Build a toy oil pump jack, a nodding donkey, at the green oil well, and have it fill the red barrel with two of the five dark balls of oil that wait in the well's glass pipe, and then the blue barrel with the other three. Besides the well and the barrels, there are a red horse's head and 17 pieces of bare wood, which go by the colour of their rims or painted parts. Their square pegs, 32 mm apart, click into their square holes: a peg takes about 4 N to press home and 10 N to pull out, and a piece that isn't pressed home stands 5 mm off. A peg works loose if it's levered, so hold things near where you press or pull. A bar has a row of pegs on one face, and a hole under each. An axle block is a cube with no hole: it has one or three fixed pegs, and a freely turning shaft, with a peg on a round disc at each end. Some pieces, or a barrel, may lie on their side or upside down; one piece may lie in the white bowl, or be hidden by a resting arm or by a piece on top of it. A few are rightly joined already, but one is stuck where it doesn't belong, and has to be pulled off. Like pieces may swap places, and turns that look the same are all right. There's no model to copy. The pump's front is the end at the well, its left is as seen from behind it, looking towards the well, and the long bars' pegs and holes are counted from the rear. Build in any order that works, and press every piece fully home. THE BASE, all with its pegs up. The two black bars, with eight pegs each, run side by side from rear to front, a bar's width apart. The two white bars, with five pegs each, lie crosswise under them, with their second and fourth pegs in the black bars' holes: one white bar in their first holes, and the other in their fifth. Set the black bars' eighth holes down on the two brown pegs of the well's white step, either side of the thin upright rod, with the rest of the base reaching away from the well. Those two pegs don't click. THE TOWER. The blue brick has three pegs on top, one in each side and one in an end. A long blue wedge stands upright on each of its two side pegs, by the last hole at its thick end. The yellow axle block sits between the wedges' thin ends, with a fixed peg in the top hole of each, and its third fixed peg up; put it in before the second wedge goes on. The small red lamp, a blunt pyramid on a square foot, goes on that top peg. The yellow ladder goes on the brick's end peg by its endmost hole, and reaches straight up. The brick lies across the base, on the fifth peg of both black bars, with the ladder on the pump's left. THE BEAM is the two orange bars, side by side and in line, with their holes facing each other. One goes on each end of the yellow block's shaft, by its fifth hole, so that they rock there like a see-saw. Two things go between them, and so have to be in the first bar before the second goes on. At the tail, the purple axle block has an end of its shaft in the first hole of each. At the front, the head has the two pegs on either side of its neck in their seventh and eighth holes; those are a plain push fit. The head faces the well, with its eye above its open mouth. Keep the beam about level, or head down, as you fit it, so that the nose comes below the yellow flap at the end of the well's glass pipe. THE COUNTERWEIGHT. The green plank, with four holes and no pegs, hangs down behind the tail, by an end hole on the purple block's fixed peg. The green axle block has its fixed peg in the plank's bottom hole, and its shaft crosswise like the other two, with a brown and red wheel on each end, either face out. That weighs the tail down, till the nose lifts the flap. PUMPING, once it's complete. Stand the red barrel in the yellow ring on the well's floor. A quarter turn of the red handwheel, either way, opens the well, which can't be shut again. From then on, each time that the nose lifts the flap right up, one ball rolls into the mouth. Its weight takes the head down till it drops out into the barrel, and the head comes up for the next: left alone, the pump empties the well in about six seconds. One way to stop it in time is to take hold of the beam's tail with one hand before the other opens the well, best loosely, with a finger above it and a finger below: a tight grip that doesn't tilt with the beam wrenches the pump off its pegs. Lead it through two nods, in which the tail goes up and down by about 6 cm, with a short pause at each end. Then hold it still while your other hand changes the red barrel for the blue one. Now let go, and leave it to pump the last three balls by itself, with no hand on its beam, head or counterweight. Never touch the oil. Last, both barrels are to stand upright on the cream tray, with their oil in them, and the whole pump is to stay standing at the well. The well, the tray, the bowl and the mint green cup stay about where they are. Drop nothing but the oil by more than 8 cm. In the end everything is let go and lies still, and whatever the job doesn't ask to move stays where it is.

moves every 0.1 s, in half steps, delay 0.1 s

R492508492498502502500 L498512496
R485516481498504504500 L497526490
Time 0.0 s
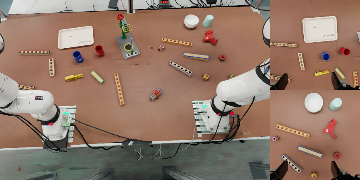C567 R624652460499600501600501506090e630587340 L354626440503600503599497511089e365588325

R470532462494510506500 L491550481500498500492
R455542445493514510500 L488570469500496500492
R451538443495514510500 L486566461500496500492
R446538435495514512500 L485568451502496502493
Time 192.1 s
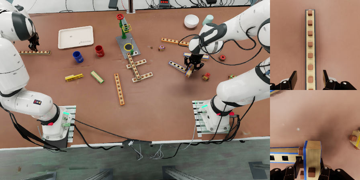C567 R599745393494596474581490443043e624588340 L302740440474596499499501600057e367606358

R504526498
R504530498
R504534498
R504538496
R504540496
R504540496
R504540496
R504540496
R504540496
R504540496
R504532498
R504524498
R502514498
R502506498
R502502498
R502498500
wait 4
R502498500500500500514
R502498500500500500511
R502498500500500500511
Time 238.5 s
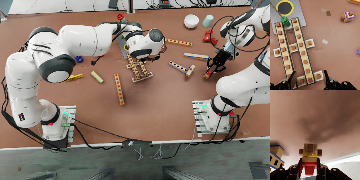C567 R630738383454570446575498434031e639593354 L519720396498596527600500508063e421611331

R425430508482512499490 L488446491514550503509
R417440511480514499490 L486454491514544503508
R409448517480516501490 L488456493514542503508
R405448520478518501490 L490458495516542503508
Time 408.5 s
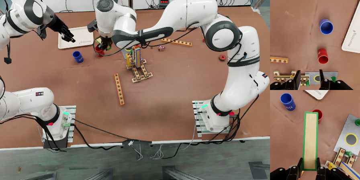C567 R456689403485597520570497572031e583616364 L402683413531594511463501593042e379588289

R571468522494500494490
R575464524496500494490
R582458535496502494490
R571462526496500496490
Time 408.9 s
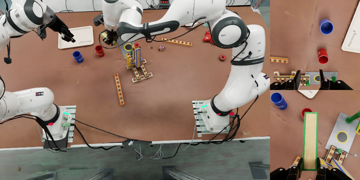C567 R464686409487597519571496570031e589612365 L402683413531594511463501593042e379588289

R574462528496502496490
R578466529496502496490
R586466533496504496490
R569472522
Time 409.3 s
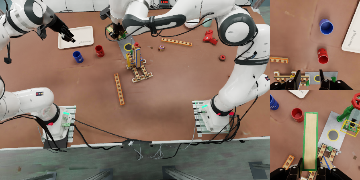C567 R474682416489597519573495568031e595608365 L402683413531594511463501593042e379588289

R573476524496504498490
R575482524496504500490
R584486531496506500490
R569486522
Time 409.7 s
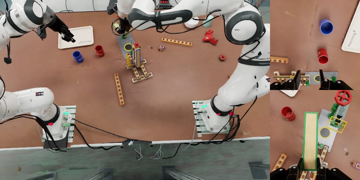C567 R483681423491598519576494565031e600605364 L402683413531594511463501593042e379588289

R573488522498504502490
R575488522498506502490
R587490527498506502490
R573488520
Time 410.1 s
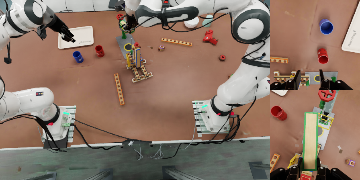C567 R493682429491598519578495562031e605601362 L402683413531594511463501593042e379588289

R575490524500506502490
R577490525500508502490
R584492529500508502490
R569490522500506502490
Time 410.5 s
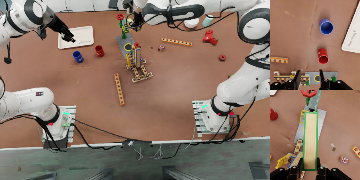C567 R503683434492598519581495559031e610598360 L402683413531594511463501593042e379588289

R573498524500506502490
R575506522500508502490
R581512525500510502490
R585524525500510504490
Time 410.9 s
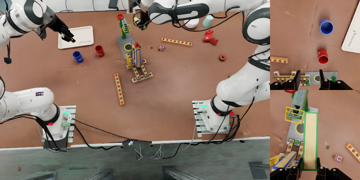C567 R512686439492598520583496555031e614596358 L402683413531594511463501593042e379588289

R585534523502510504490
R583542519502510504490
R562524510502508502490
R560526507502508502490
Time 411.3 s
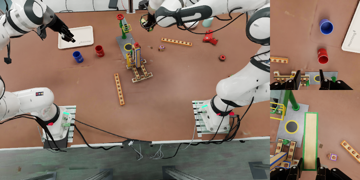C567 R523695443492598520586496551031e617595357 L402683413531594511463501593042e379588289

R560526509502508502490
R567536514502510504490
R557524511502510502490
R561528514504510502490
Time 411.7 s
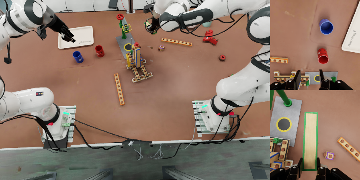C567 R531703445492598520588497548031e618595357 L402683413531594511463501593042e379588289

R563530516504510502490
R569538520506512502490
R559526517506510502490
R561528522506512502490
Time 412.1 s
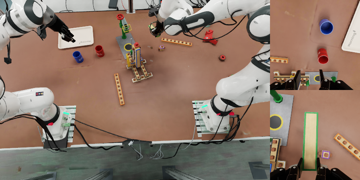C567 R538711446491598520590499545031e620595358 L402683413531594511463501593042e379588289

R563532524506512500490
R568542528506514500490
R555532523506510500490
R553538525504510502490
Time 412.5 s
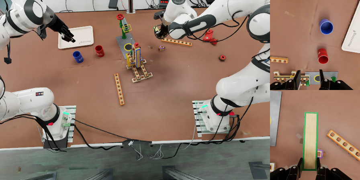C567 R547718448492597522592498540031e621595359 L402683413531594511463501593042e379588289

R547540525504510504490
R545542527504510504490
R541542526502510504490
R527528524502508502490
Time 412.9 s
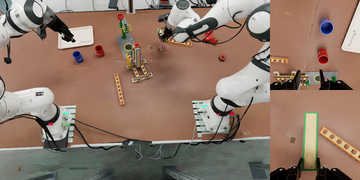C567 R554725449493597523593498537031e623596360 L402683413531594511463501593042e379588289

R519522523502506502490
R515516523502506502490
R515516523504504502490
R515514521
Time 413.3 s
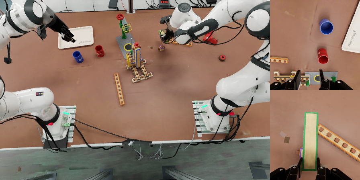C567 R557730450492597523594499535031e623598363 L402683413531594511463501593042e379588289

R513514521
R513514519502506502490
R509510519
R505510518
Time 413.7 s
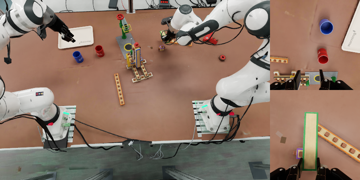C567 R559732451492597523594500534031e624598365 L402683413531594511463501593042e379588289

R503510518
R501506516
R501502516
R501498518
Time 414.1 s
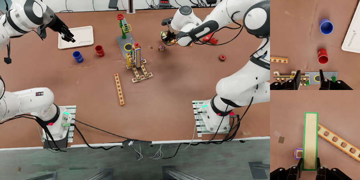C567 R560734451492597523594500533031e624599366 L402683413531594511463501593042e379588289

R501496518
R501496518
R501496516
R499494514
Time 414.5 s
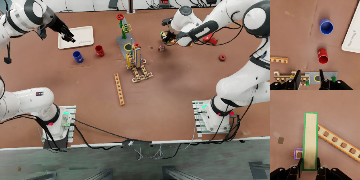C567 R560734451492597524594500533031e624599366 L402683413531594512463501593042e379588289

R499494510
R500496506
hold
hold
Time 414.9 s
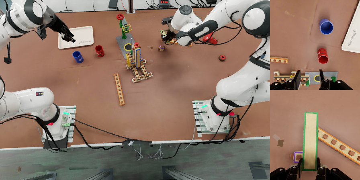C567 R560734453492597525595500532031e623599366 L402683413531594512463501593042e379588289

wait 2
R496504498
R492506496
R480512493
R473516490
R476514493
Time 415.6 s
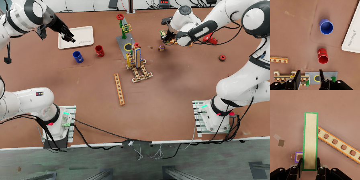C567 R558734452492597525595500532031e623600366 L402683413531594512463501593042e379588289

R476514495
R480512499
R482510499
R486508501
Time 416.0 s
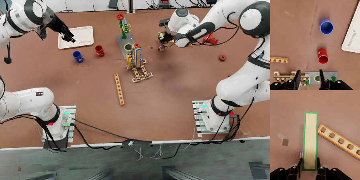C567 R555736451492597524595500532031e621601367 L402683413531594512463501593042e379588289

R486510499
R488512499
R488512499
R490512501
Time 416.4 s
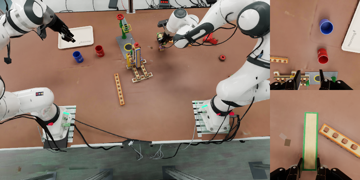C567 R553737450492597524595500532031e620601368 L402683413531594512463501593042e379588289

R492510504
R496508504
R498504504
R498502504
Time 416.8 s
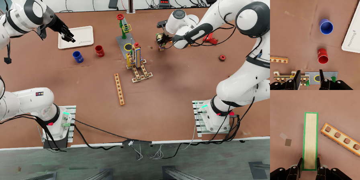C567 R552739450492597524595500532031e619602369 L402683413531594512463501593042e379588289

R498500504
R498500504
hold
hold
hold
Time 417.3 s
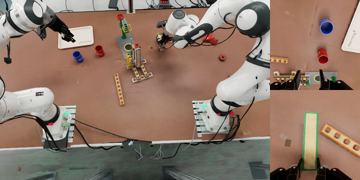C567 R552739450492597524595499532031e619602369 L402683413531594512463501593042e379588289

hold
R498502500
hold
R498504500
hold
R500504500
hold
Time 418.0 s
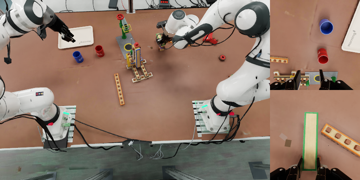C567 R552739450492597524595500532031e619603370 L402683413531594512463501593042e379588289

R500504500
R500504500
R500504500
R500504500
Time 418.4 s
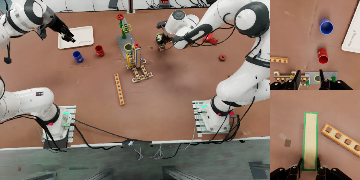C567 R552740450492597524595500532031e619603370 L402683413531594512463501593042e379588289

R500504500
R500504500
R500504500
R500504500
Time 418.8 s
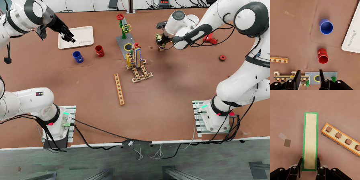C567 R552741450492597524595500532031e619603370 L402683413531594512463501593042e379588289

R500504500
R500504500
R498504500
R498504502
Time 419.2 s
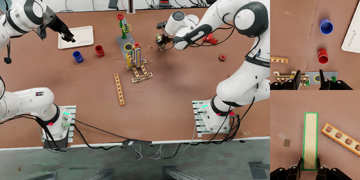C567 R552741450492597524595500532031e619604371 L402683413531594512463501593042e379588289

R500504502
hold
R500504500
hold
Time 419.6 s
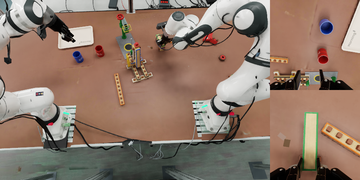C567 R552742450492597524595500532031e618604371 L402683413531594512463501593042e379588289

R500504500
hold
R500504500
hold
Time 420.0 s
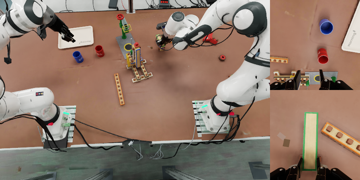C567 R552742450492597524595500532031e618604371 L402683413531594512463501593042e379588289

R500504500
hold
R500504500
R500504500
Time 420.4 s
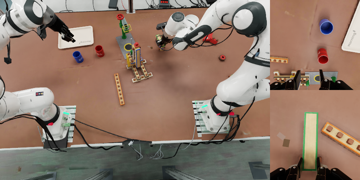C567 R552743450492597524595500532031e618605372 L402683413531594512463501593042e379588289

R500504500
R500504500
hold
R500502500
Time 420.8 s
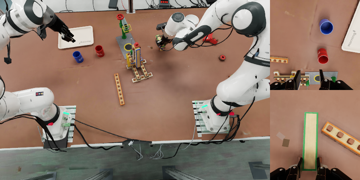C567 R552744450492597524595500532031e618605372 L402683413531594512463501593042e379588289

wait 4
R500502500
R500504500
R500506500
R500508500
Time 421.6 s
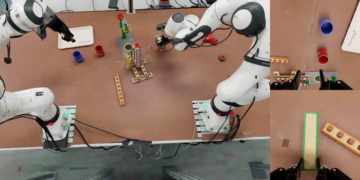C567 R552744450492597525595500532031e618605372 L402683413531594512463501593042e379588289

R500512500
R500514500
R500518500
R500522500
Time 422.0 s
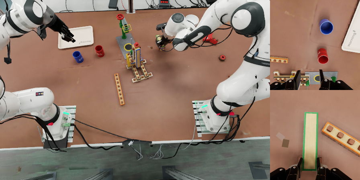C567 R552744450492596525595499532031e617605372 L402683413531594512463501593042e379588289

R500524500
R500526498
R500526498
R500528498
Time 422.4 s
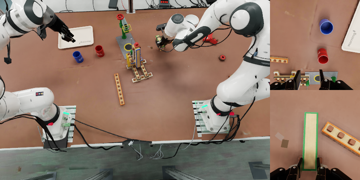C567 R552745450492596526595499532031e617606373 L402683413531594512463501593042e379588289

R500532496
R500536496
R502538496
R502540494
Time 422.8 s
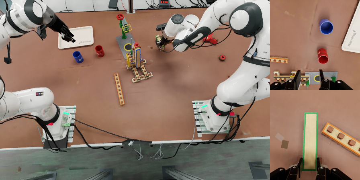C567 R551745451492596527595499532031e617606373 L402683413531594512463501593042e379588289

R502540494
R502540492
R502540492
R502540492
R502532492
R502522492
R502514492
R502506492
R502500492494500500490
R502496492494500500490
R502496492494500500490
R502496492494500500490
R502496492494500500490
R504496492494500500490
